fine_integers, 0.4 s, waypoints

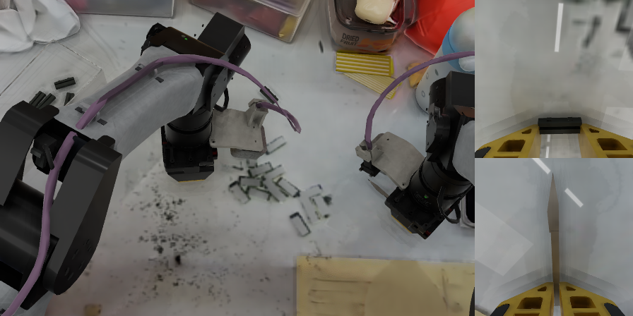R 277 -279 12, -1 0 -100, 69 -72 -1, 4. L 360 18 12, -1 1 -100, -100 -8 1, 27. Camera -2 0 866, 39 -5 -92, -3 -100 4
27686,-27873,1224,-29121,-11665,107,362,35967,1798,1240,23102,-21243,-217,2680

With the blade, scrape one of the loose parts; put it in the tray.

27431,-19156,4833,-25351,-12793,-4752,0,33093,4868,9033,18481,-22381,1530,0
